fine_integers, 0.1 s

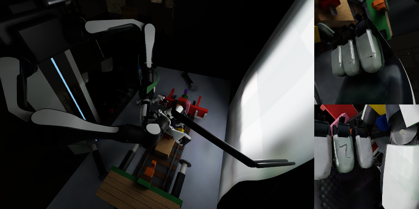R 534 70 96, 4 12 -99, 13 -98 -12, 18, tips 39 90 66, 40 47 71, 23 74 8, 39 72 -5, 53 72 -17. L 442 67 54, 61 -8 -79, 2 -99 11, 18, tips 29 -95 71, 31 -50 72, 20 -74 9, 32 -73 -5, 47 -73 -20. Camera 619 -317 679, -32 60 -73, 88 47 0
53417,7009,9640,-30135,-1951,-772,1771,3919,9026,6647,3970,4663,7109,2337,7370,826,3870,7181,-487,5282,7240,-1661,44236,6719,5409,28846,758,9738,1763,2914,-9523,7136,3091,-5010,7231,1950,-7386,886,3204,-7288,-476,4738,-7266,-1983

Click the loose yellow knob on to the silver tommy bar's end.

53833,6726,9836,-30186,-1796,-893,0,3923,9021,6641,3970,4660,7110,2328,7369,815,3862,7180,-498,5276,7240,-1670,43670,6477,4977,28921,618,9492,0,2892,-9529,7148,3091,-5022,7227,1951,-7387,888,3206,-7288,-474,4729,-7266,-1995
